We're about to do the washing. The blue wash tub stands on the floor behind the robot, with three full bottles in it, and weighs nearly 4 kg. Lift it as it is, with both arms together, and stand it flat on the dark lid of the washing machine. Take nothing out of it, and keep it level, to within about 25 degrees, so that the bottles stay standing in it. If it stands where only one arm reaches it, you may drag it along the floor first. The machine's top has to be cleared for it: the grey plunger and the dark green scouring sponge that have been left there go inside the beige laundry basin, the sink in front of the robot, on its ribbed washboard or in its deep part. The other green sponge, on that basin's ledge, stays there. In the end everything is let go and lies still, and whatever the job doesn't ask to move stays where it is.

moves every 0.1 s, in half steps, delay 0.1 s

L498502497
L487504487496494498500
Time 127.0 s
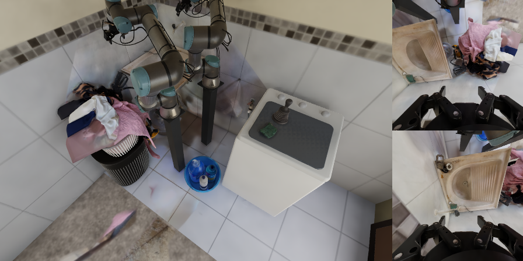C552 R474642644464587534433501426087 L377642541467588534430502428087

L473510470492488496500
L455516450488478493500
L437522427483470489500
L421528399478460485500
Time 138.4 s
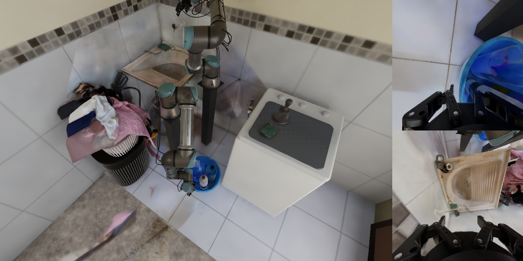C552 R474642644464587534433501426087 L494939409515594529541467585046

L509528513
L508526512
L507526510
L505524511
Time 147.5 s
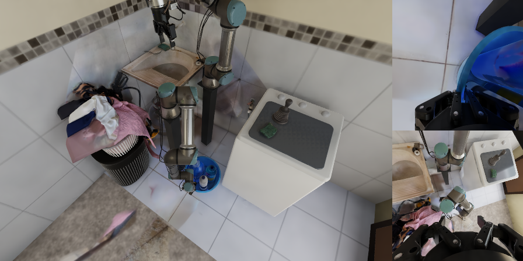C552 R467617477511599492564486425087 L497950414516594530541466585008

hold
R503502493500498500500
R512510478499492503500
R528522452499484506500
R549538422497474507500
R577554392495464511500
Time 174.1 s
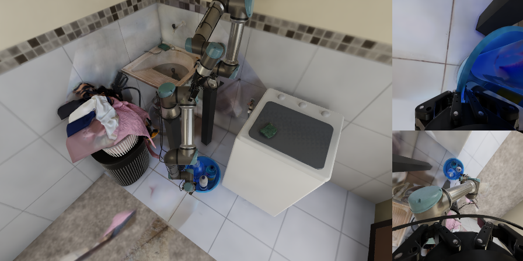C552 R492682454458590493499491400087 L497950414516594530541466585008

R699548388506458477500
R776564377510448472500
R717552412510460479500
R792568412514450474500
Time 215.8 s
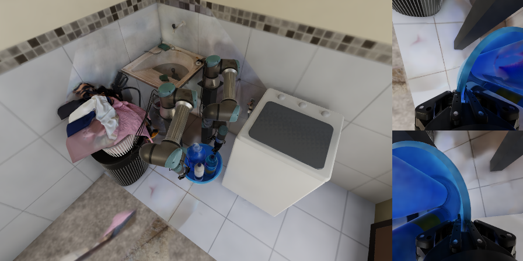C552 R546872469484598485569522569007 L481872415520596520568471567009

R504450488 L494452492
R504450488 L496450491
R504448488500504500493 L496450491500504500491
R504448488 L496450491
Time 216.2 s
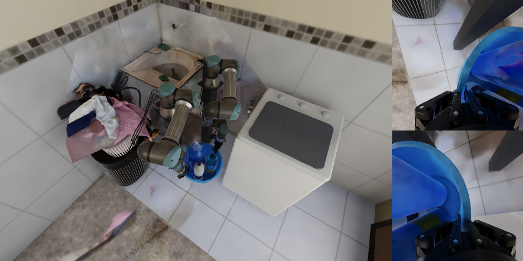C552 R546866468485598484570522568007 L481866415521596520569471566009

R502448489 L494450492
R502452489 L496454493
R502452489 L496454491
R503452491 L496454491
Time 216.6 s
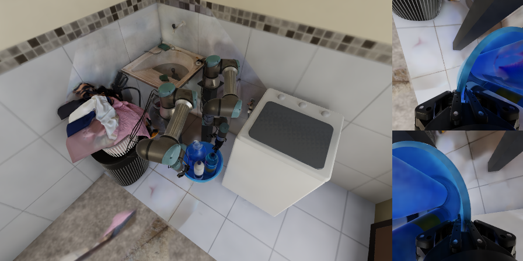C552 R547860467484598485571522567007 L481860415521596520570471565009

R503450491 L496452491
R503450491 L498452489
R503450491500502500493 L498450489498502501491
R503450491 L498450489
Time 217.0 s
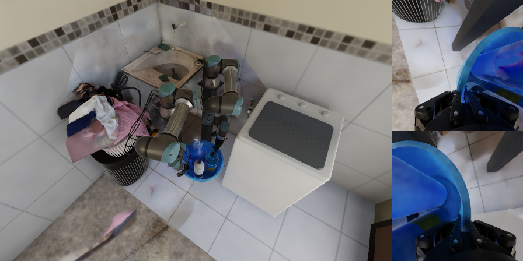C552 R547855466484598485571522567007 L480855414521596520570471565009

R503448491 L498450489
R502450492 L498454489
R502450492 L498454489
R502450492 L498454489
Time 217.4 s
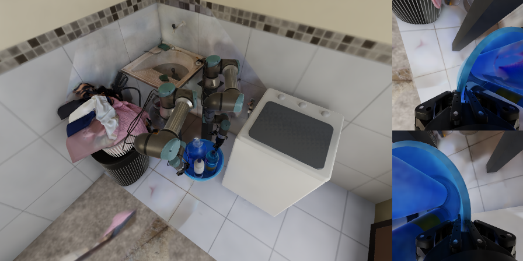C552 R547849465484598485571522566007 L480849414521596520571471565009

R502450492 L499452488
R502450492 L499452488
R502450492 L499450488
R502448492 L499450488
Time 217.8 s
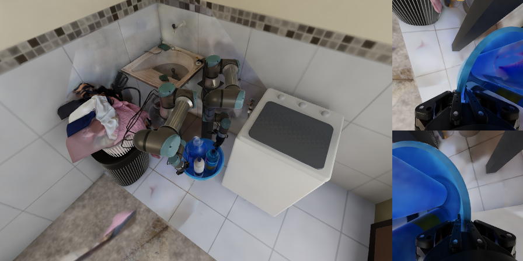C552 R547844465484598485571522566007 L481844413521596520571471565009

R502448492 L499450488
R503450493 L499454488
R501452494 L501454487
R501452494 L501454487
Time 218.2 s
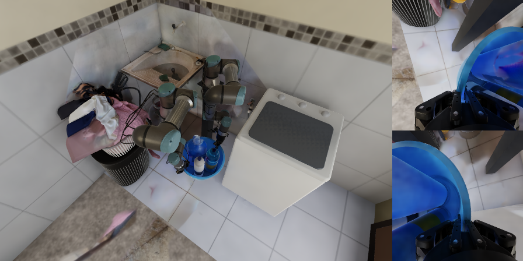C552 R547837464484598485571522566007 L481837412521596520571471565009

R501450494500498500493 L500452486497498499491
R501450494 L500452486
R501450494 L502450484
R499450496 L502450484
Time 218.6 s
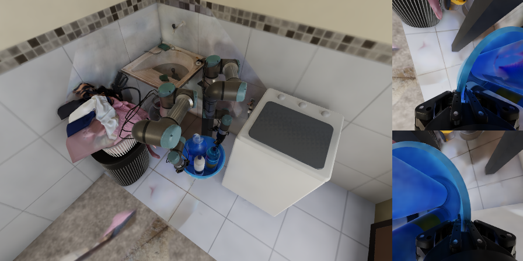C552 R547832463484598485571522567007 L481832411521596520570471565009

R499450496500496500493 L502450484498498501491
R499452496 L502454484
R499452496 L502454484498496501491
R498452497 L500454486
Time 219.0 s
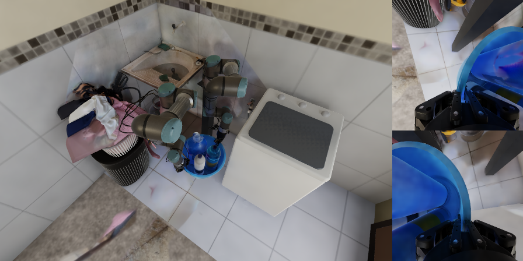C552 R547826463484598485570522567007 L482826410521596520570471566009

R498450497499496498493 L500452486
R498450497 L502452484500496500491
R498450497 L502452484
R498450497500496500493 L502452484500496500491
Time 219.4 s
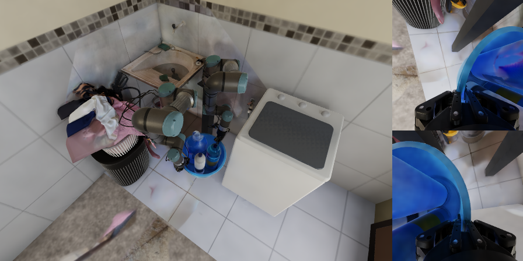C552 R547820462484598484570522568007 L482820409520596520569471567009

R498450497 L502452484
R496452498500496500493 L502454484498496501491
R496452498500494500493 L501454483498494501491
R494452499 L501454483498494501490
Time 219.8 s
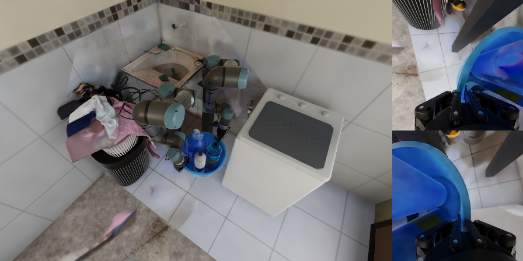C552 R547815462484598484569522569007 L482815408520596521568471567009

R494450499500494500493 L502452482498494501491
R494450499499494498493 L502452482498494501491
R493450500499494498493 L502452482498494501491
R493450500499494498493 L502452482497494499491
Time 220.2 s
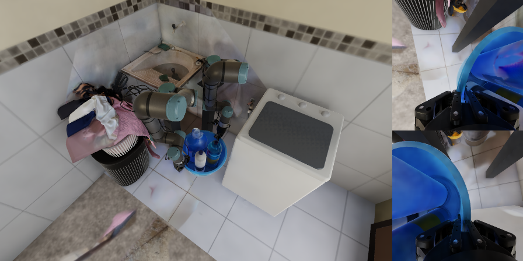C552 R546809462485597484567522571007 L483809406519596521566471569009

R493450500500494500493 L502452482497494499491
R493452500 L502454482497494499491
R496464501 L502466484
R497476499 L499476488
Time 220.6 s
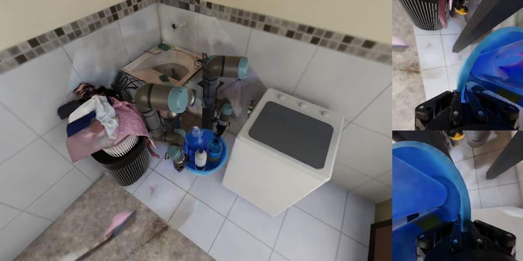C552 R545803462485597483565522573007 L483803405519596521564471571009

R499486498 L498486489
R499492498 L497494492
R500494500 L497496492
L497498492
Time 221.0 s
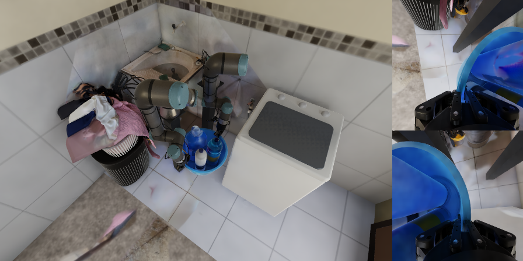C552 R545801462485597483565522573007 L484801405519596521564471572009

L497498492
L497500492
L497500492
L497500492
L497500492
L497500492
L497500492
L497500492
R497488499500496500493 L499488488498498501491
R496476501 L500476486498496501491
R493466500499494498493 L502466482498494501491
R491458501499492498493 L503458479498492501491
R491454501499492498493 L503456479498492501491
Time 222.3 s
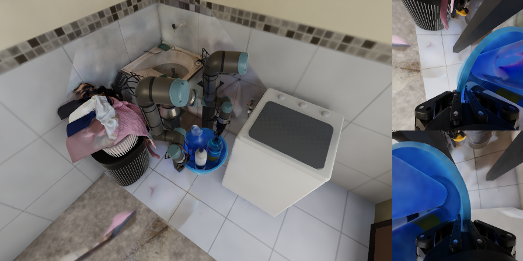C552 R544799463485597483563522574007 L484799404519596522563471572009

R489452502500492500493 L503454479498492501491
R489450502500492500493 L503452479498492501491
R491452501500492500493 L503454479498492501491
R490452499500492500493 L503454479498492501491
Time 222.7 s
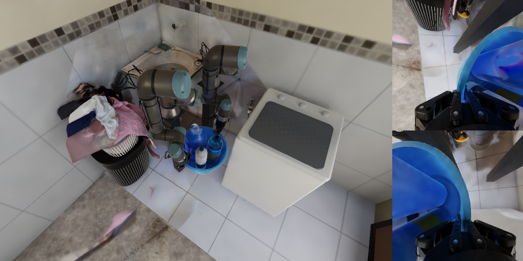C552 R543794463486598483561522576007 L485793402518596522560471574009

R490452499500492500493 L503454479498492501491
R488452501499492498493 L505454478498492501491
R489452502499492498493 L506452479498492501491
R489452502499492498493 L506452479497492499491
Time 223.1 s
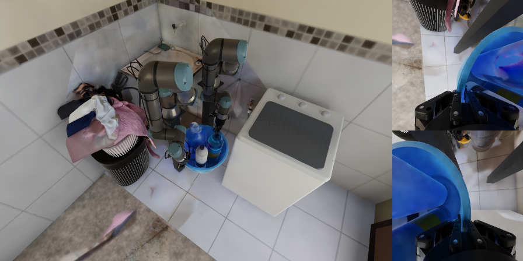C552 R542788463487598482558522578007 L485788401517596523558471576009

R489450502500492500493 L506452479499490498491
R489450502500492500493 L506452479499490498491
R489452502500492500493 L506454479500492500491
R490454499500492500493 L507454478498492501491
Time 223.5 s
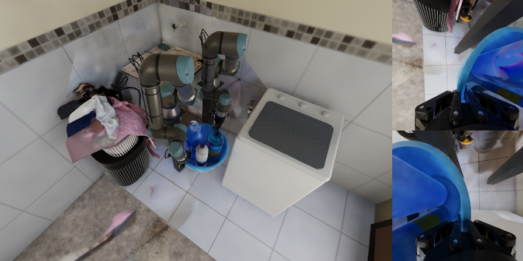C552 R540782464488598482556522580007 L486783399516596524555471578009

R490454499500492500493 L507452478498492501491
R490452499500492500493 L507452478498492501491
R492452498500492500493 L507452478497492499491
R492450498500492500493 L507452478497492499491
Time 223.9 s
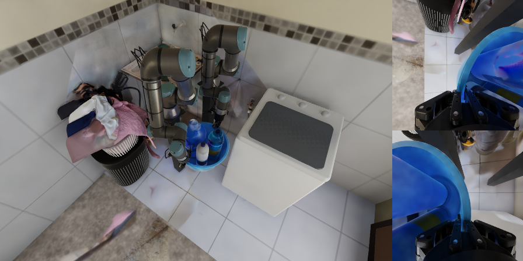C552 R539777464488598482553522582007 L487777398515596524553471580009

R492450498499492498493 L507452478497492499491
R492450498499494498493 L507450478498492501491
R492452498499494498493 L507452478498492501491
R494452499500494500493 L507452478498494501491
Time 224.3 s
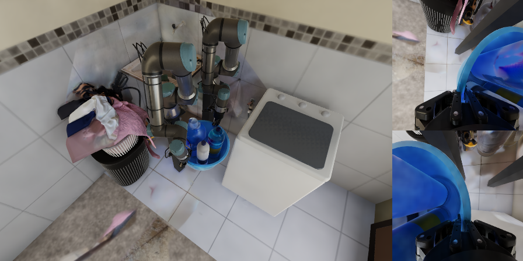C552 R538771464489598481550522584007 L489772396515596525550471582009

R494452499 L507452481498494501491
R496452498498494501493 L508452480
R496452498 L508450480497494499491
R497452495498494501493 L508450480497494499491
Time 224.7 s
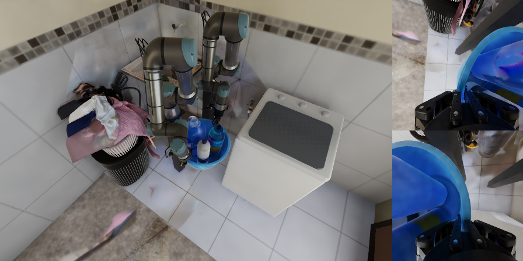C552 R538766464489598481548522585007 L490766395514596525548471583009

R497450495 L507450478497494499491
R497450495500494500493 L507450478497494499491
R497452495 L507452478
R498452494 L507452478
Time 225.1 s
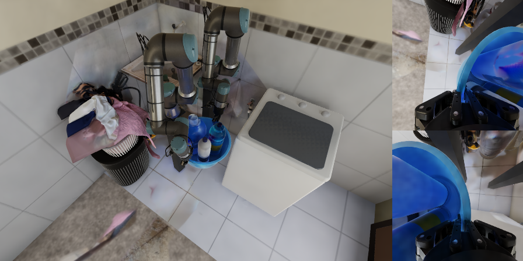C552 R537761464489597480546522586007 L491761394514596526546471584009

R501452494499496498493 L508452480498496501491
R501452494 L508450480
R503450493 L510450479
R503450493500496500493 L508448480498496501491
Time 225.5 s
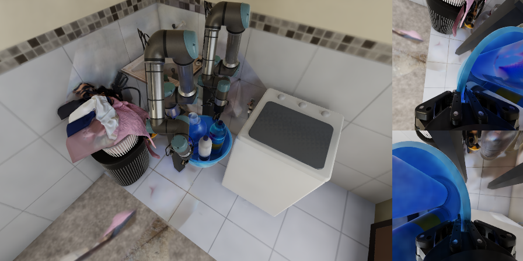C552 R537755463490598480545522587007 L492755392513596526544471585009

R503450493 L508448480
R503450493 L508448480
R503452493 L508450480497496499491
R504452492500496500493 L508450480
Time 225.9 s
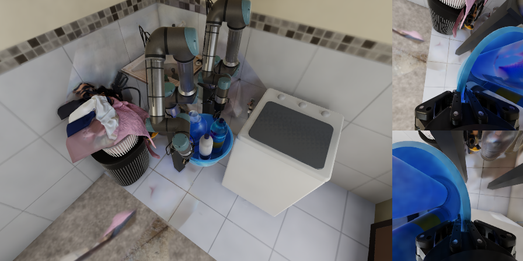C552 R537749462490598480544522587007 L493750391513596526543471585009

R504452492 L508450480
R507450493 L511450481
R509450492 L511450481
R509450492 L511450481497498499491
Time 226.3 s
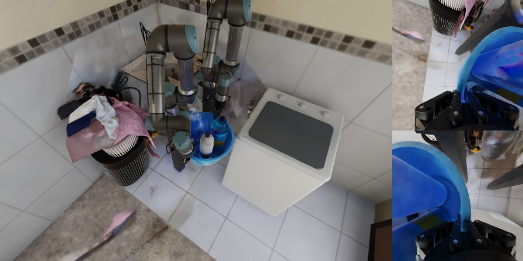C552 R538744462490598480543522588007 L495744390513596526542471586009

R509450492 L511448481
R509450492499498498493 L511448481
R509452492 L511450481498498501491
R510452493 L512450482
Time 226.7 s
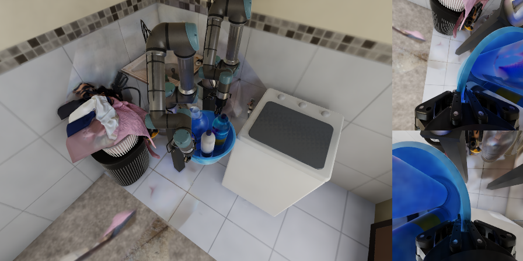C552 R539738461491598480542522588007 L496739389513596526542471586009

R512452492 L514450481
R513450491 L514450481
R514450493500498500493 L514450481
R514450493 L514450481497498499491
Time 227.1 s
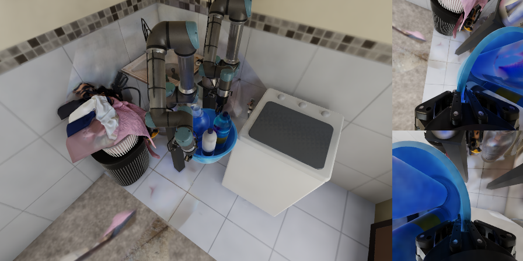C552 R540733460491598480542522588007 L498733388512596527541471586009

R514450493 L515448483
R514450493 L515448483
R514452493 L514450481
R516452492 L515450483
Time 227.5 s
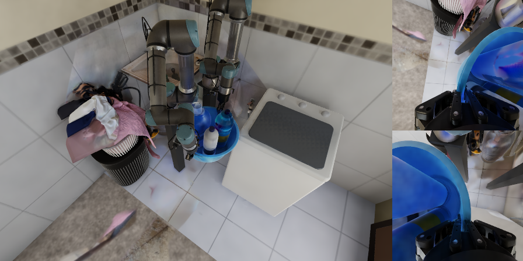C552 R542728459491598480541522589007 L500728387512596527541471587009

R517452493 L517452482
R519452492 L518450483
R520452494 L519450482
R522452493 L521450484
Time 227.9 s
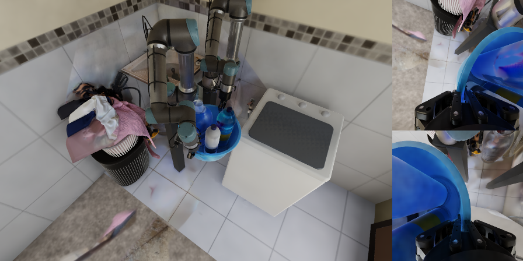C552 R544722459491598480541522589007 L502723386512596527540471587009

R522452493 L521450484
R522452493 L521450484
R520454494 L521452484
R523454495 L523454485
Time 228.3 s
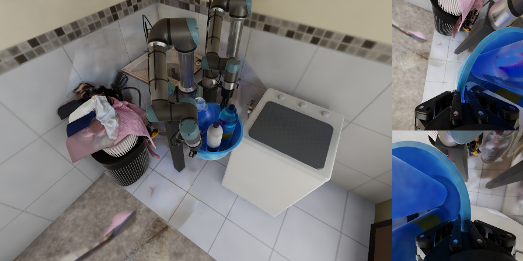C552 R546717458491598480541522589007 L505717385512596527540471587009

R526456495 L526456485
R530456495 L526456485
R530456495 L529456486
R533456495 L529456486
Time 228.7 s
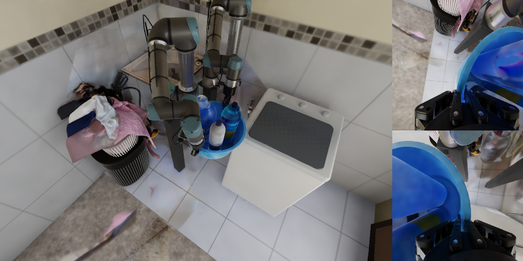C552 R549712457491598480541521589007 L508713385512596527540471587009

R533456495 L530456487
R533456495 L530454487
R531458496 L527458487
R534462497 L531460489
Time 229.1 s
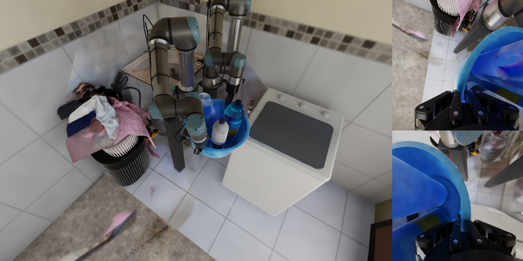C552 R553708457491598480541521589007 L511708384512596527540471587009

R538464499 L534464490
R540468500 L538468489
R543470500 L539470491
R543470500 L542472491
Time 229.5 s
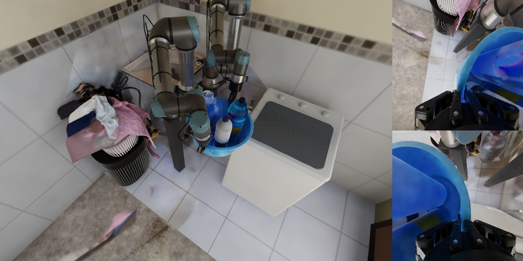C552 R557704456491598480541522589007 L515704384512596527540471587009

R546470501 L542472491
R546470501 L542472491
R543472500 L539474491
R544478502 L541478492
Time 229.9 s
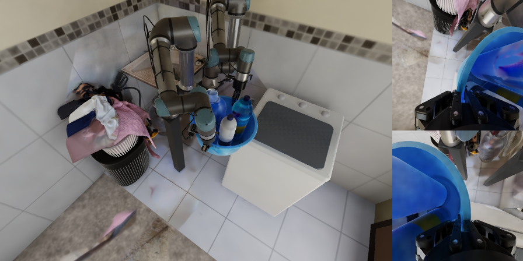C552 R561701457491598480541522589007 L520701384512596527540471587009

R545482504 L542482494
R548484504 L544486495
R549486506 L546488496
R551488505 L546488496
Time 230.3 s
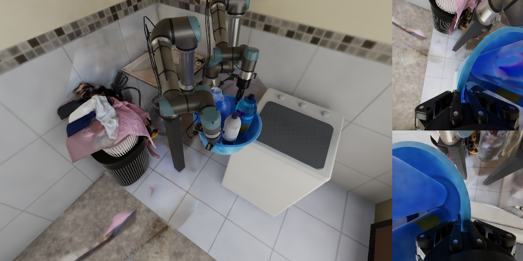C552 R567699457491598480541522589007 L526699384512596527540471587009

R551488505 L546488496
R551488505 L547488495
R548488504 L546490496
R549490506 L546492496
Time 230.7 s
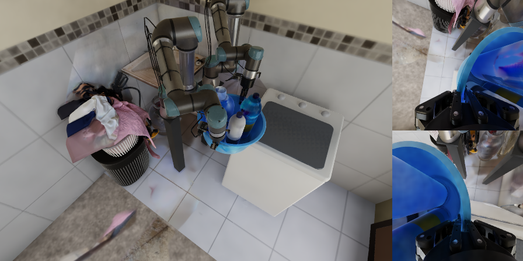C552 R573698457491598480541522589007 L531698385512596526540471587009

R549492506 L547494498
R550494507 L547496498
R550496507 L547496498
R550496507 L549496499
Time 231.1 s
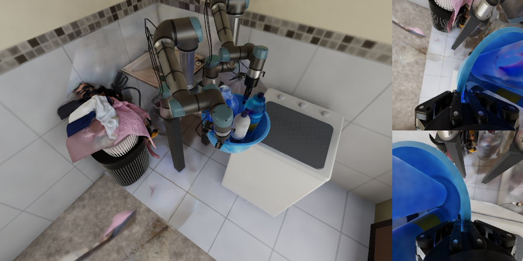C552 R578698458491598480541522589007 L537698386512596527540471587009

R553496508 L549496499
R553496508 L549496499
R550496507 L547498498
R550496507 L547498498
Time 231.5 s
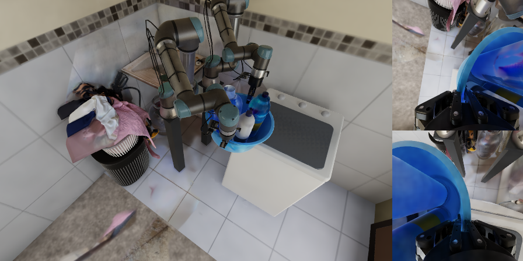C552 R584698459491598480541522589007 L543698387512596527540471587009

R549498509 L547500498
R550498507 L547500498
R552498509 L548500500
R552498509 L548500500
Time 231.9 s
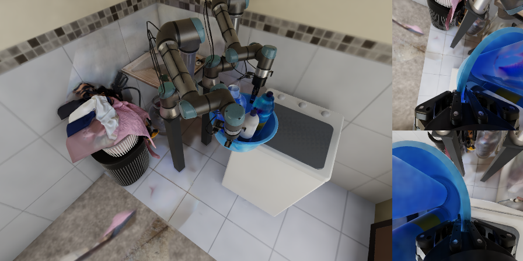C552 R590698460491598480541522589007 L548698388512596527540471587009

R552498509 L549500499
R552500509 L549500499
R549498509 L547500498
R549500509 L548500500
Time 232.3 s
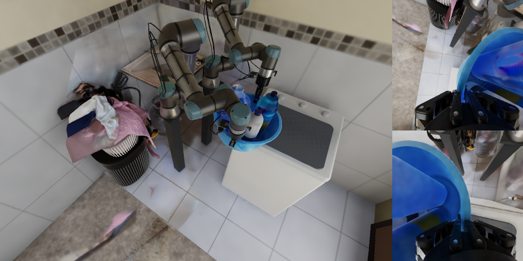C552 R595699461491598480541522589007 L553698389512596527540471587009

R550500510 L548500500
R552500509 L548500500
R552500509 L549500501
R552498509 L550502500
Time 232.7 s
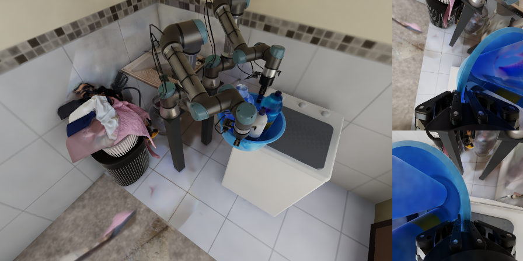C552 R601699462491598480541522589007 L559699390512596527540471587009

R553498511 L550502500
R553498511 L550502500
R550498510 L548500500
R549498509 L548500500
